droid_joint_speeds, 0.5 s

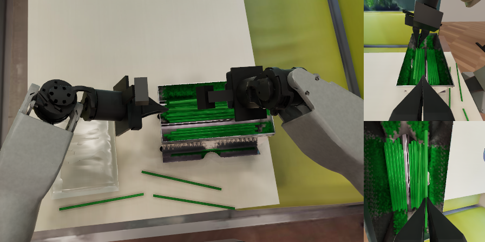R joints -25 -33 44 105 43 -43 76, 542 -68 151, 28 21 -94, 96 1 29, 4. L joints 14 35 -26 -95 10 11 69, 519 80 171, 0 -88 -47, -100 1 -2, 0. Camera 305 96 844, 27 -8 -96, -10 -99 5

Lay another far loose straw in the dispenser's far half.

[0.12, 0.09, -0.08, -0.08, 0.13, 0.10, -0.04, 1.00, 0.00, 0.00, 0.00, 0.00, 0.00, 0.00, 0.00, 1.00]
